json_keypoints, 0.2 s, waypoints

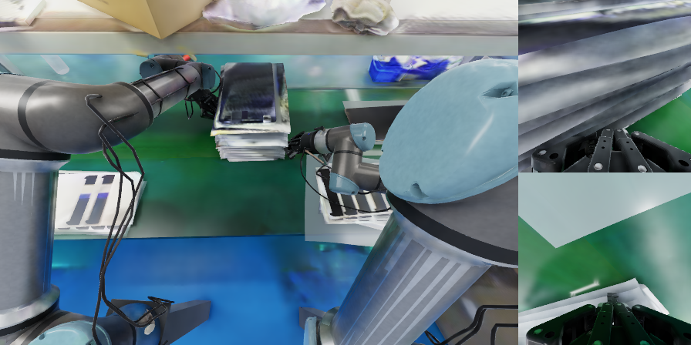R 608 -78 28, 37 63 -68, -87 50 -1, 0. L 727 167 27, -33 -63 -70, -88 47 -1, 0. Camera 130 -8 654, 49 2 -87, 6 -100 1
{"right": {"points": [563.3, -153.0, 110.4, 616.3, -82.5, 28.4, 598.9, -72.5, 28.2]}, "left": {"points": [767.1, 243.2, 110.8, 718.1, 172.0, 26.9, 735.7, 162.6, 27.0]}}

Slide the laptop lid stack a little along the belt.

{"right": {"points": [569.4, -158.5, 110.8, 621.9, -87.6, 28.8, 604.5, -77.7, 28.7]}, "left": {"points": [765.1, 244.6, 111.9, 716.9, 173.1, 27.9, 734.6, 163.8, 28.1]}}
